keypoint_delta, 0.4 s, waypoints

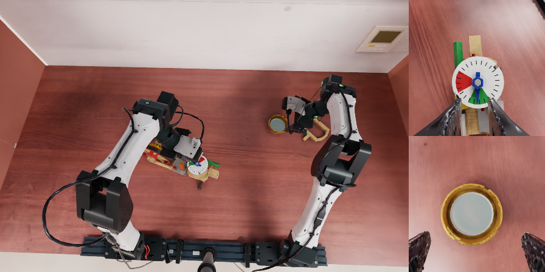R 324 862 422, -47 87 13, 20 -4 98, 90. L -52 763 240, 50 83 -24, -47 2 -88, 25. Camera 934, -1 93 38, 100 1 0

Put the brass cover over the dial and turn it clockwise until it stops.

R495516501495496488497505497 L500500500502500504498500496
